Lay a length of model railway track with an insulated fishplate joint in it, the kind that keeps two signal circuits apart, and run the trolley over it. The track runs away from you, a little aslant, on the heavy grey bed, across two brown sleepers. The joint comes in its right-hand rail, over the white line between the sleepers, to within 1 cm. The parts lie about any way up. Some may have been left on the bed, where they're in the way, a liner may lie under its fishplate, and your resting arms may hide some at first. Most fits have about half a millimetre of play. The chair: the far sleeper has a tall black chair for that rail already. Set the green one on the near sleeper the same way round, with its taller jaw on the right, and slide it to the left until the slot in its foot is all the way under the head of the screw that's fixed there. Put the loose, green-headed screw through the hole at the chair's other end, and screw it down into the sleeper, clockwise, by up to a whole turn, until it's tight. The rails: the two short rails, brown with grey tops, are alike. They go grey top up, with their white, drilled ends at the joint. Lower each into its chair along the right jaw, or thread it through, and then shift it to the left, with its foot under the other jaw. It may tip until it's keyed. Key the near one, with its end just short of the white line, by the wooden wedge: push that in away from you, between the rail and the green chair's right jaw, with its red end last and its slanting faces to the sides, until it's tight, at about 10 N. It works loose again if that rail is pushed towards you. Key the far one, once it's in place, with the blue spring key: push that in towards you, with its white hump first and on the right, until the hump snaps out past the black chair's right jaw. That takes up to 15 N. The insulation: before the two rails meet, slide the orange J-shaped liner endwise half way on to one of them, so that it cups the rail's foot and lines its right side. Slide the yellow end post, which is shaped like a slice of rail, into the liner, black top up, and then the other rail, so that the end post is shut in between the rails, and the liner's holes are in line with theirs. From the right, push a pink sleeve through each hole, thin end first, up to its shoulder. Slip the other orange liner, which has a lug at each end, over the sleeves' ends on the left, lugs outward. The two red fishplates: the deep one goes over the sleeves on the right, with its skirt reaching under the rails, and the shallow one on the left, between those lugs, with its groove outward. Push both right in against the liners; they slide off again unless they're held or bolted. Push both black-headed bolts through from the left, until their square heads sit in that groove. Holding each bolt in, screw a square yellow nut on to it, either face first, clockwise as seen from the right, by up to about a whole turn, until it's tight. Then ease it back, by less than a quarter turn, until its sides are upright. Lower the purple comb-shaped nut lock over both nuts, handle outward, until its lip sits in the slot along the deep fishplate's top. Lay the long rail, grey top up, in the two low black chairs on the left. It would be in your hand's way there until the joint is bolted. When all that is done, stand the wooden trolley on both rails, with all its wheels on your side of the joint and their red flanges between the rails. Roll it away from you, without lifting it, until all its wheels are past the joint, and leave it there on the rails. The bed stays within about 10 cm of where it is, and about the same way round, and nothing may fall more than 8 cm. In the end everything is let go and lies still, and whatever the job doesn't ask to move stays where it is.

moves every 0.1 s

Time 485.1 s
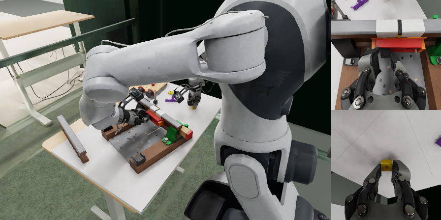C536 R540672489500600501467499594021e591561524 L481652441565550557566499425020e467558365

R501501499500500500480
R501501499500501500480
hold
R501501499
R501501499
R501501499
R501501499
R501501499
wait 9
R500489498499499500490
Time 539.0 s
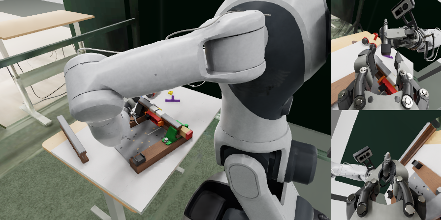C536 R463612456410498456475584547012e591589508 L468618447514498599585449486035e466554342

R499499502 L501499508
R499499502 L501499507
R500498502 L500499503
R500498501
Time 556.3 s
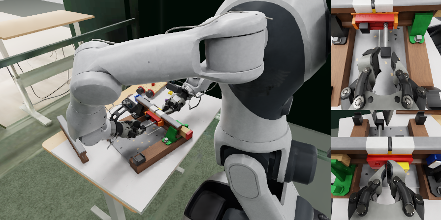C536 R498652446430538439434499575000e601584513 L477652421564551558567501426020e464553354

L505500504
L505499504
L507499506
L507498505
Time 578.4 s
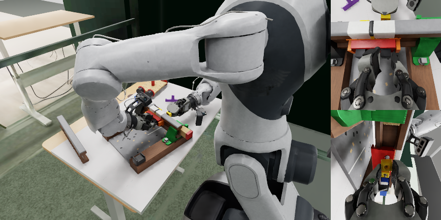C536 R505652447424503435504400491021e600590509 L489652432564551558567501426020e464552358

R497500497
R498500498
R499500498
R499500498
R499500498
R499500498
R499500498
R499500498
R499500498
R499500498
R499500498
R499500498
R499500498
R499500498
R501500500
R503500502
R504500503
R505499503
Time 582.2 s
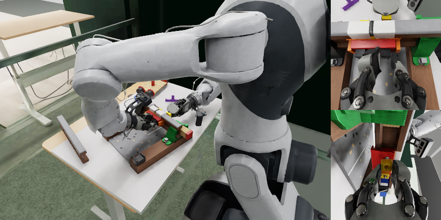C536 R505651446424503435504401491021e603592507 L489652432564551558567501426020e464552358

hold
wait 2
R498500498
R496500497
R496500498
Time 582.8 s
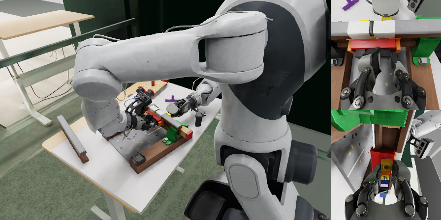C536 R504651446424503435504400491021e602592506 L489652432564551558567501426020e464552358

R498500499
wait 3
R499500499
R498500498
R498500498
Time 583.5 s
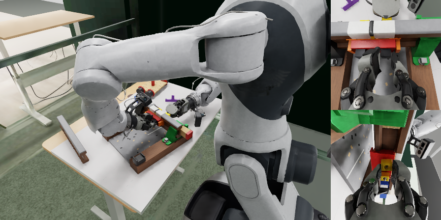C536 R503651445424503435504400491021e602593506 L489652432564551558567501426020e464552358

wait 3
R499500499
R497500498
R498500498
R498499498
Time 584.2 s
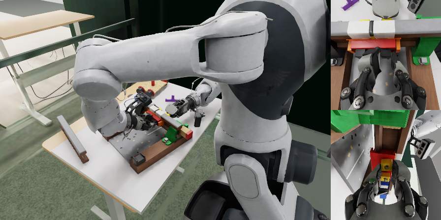C536 R503652445424503435504401491021e602593506 L489652432564551558567501426020e464552358

R498499498
R498499498
R498499498
R498499498
R498499498
R498499498
R498499498
R498499498
R498499498
R498499498
R498499498
R499500499494500495490
R500500500488500489490
R500500500486501488490
R499499500486501488490
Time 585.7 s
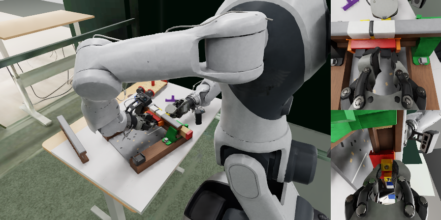C536 R503652445424503434490401508021e601593506 L489652432564551558567501426020e464552358

R499499500486500487490
R500500500486500487490
R500499500486501488490
R499499500486501488490
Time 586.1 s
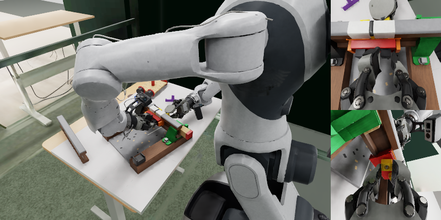C536 R503652444425503434471409529021e602593506 L489652432564551558567501426020e464552358

R499499500486501488490
R499499500486501488490
R499499500485501488490
R499499500485501488490
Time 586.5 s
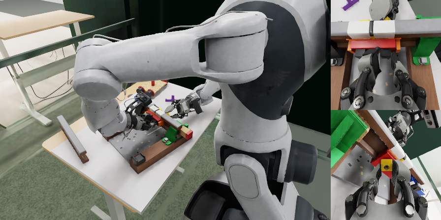C536 R503652444425503434455424547021e602593506 L489652432564551558567501426020e464552358

R499499500486501488490
R499499500486501488490
R499499500486501488490
R499499500486501488490
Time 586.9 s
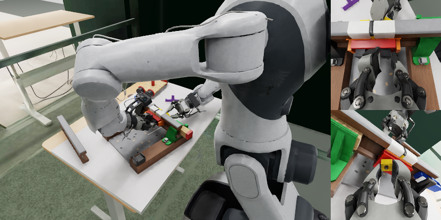C536 R503652444425503434443445561021e603594505 L489652432564551558567501426020e464552358

R499499500486501488490
R499499500486501488490
R499499500486501488490
R499499500486501488490
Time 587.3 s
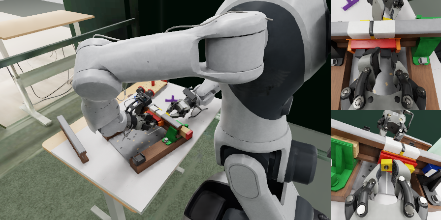C536 R503651444425503433436471571021e603594505 L489652432564551558567501426020e464552358

R499499500486501488490
R499499500486502488490
R499499501492501493490
Re496498503
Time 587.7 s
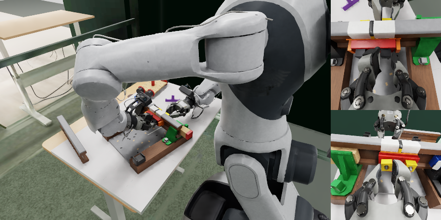C536 R503651444425503434434490574021e603594505 L489652432564551558567501426020e464552358

Re496497503
hold
hold
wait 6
R499499500500501500522
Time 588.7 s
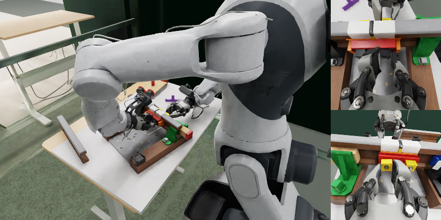C536 R503651444425503434434490574023e602593505 L489652432564551558567501426020e464552358

R499500500500501500522
R501500501500500500518
R504501502
R505501503506500505500
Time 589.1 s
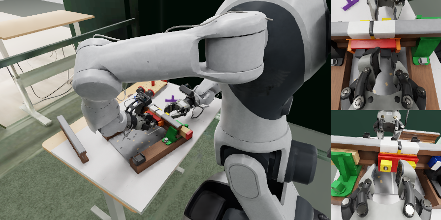C536 R503651444425502434435488575042e603593506 L489652432564551558567501426020e464552358

R505502504512499511500
R504503502514499512500
R502503502514500511500
R502502500514499511500
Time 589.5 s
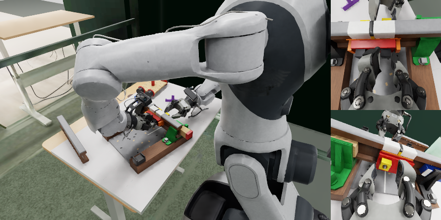C536 R504651445425502434439461569042e603593506 L489652432564551558567501426020e464552358

R503503500514499512500
R502503501514500512500
R502503500514499511500
R502502499515499512500
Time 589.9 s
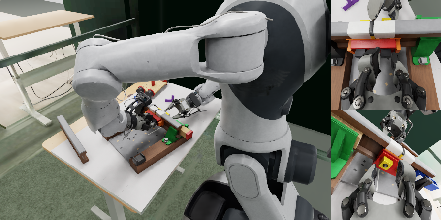C536 R504651445425502434448437558042e602593506 L489652432564551558567501426020e464552358

R501501500515500512500
R502502499514499511500
R502502500514499511500
R501503501514500512500
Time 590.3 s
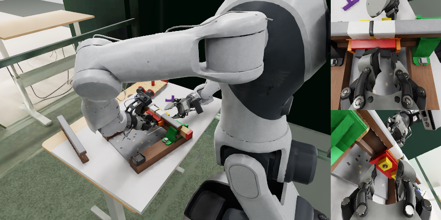C536 R504651445424502435462417542042e602592507 L489652432564551558567501426020e464552358

R502503501514499512500
R502504500514499511500e493496503
R500502500514500512500e493496503
R501502498515499512500
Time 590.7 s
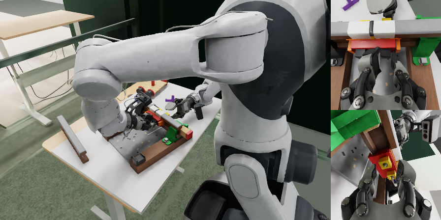C536 R504651445424502435479405522042e600591508 L489652432564551558567501426020e464552358

R501503499515499511500
R501502499514499511500
R501501500514499512500
R500502499514500512500
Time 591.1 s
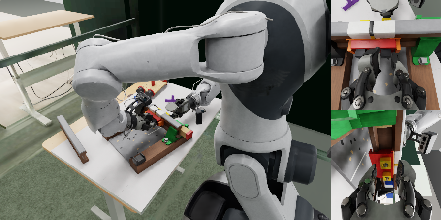C536 R503651445424502435496400500042e599591508 L489652432564551558567501426020e464552358

R498502498514500512500
R498502496508500506494
R498502497501500501494e505507494
R500502497500500500460e505506494
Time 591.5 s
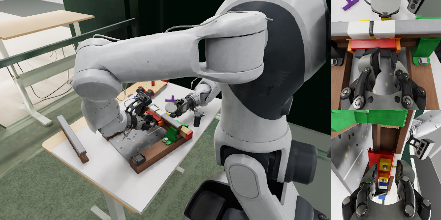C536 R502651445424502435505401491030e600592507 L489652432564551558567501426020e464552358

R501504499500501499463
R502502499500500499477
R502502499500499500479
R501502498500499500479
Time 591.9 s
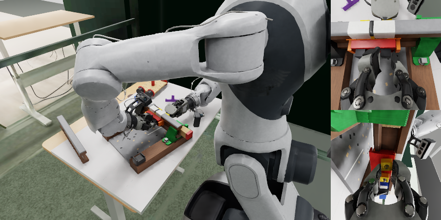C536 R502651445424502435505401491022e600592506 L489652432564551558567501426020e464552358

R501502499500500500479
R502502499
R502502499
R502502498
R502502498
R502502499
R502502499
R501502499
R501502499
R502502499
R502502499
R501502499
R501502499
R502502499
R502502498
R501502499
R501501499494500494490
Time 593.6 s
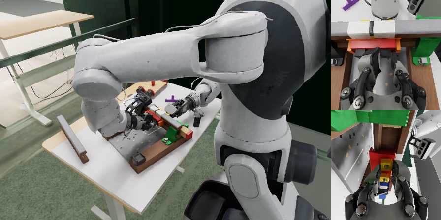C536 R502651445424502435503400493022e600592506 L489652432564551558567501426020e464552358

R501501499488500488490
R501501499486500487490
R501500499486500488490
R501500499486500488490
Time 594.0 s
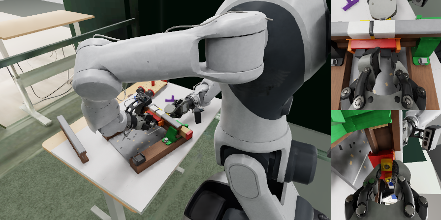C536 R502652445424503435484402514022e600592507 L489652432564551558567501426020e464552358

R501500499486500488490
R501500499486500488490
R500500499486500488490
R500499499486500488490
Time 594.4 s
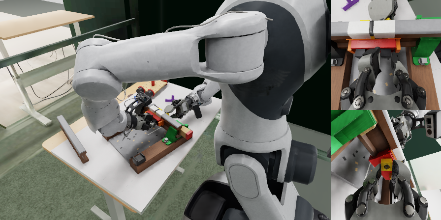C536 R502652444425503435467412534022e600592506 L489652432564551558567501426020e464552358

R500499499486500488490
R500499499486501489490
R500499500486501489490
R500499500485500488490
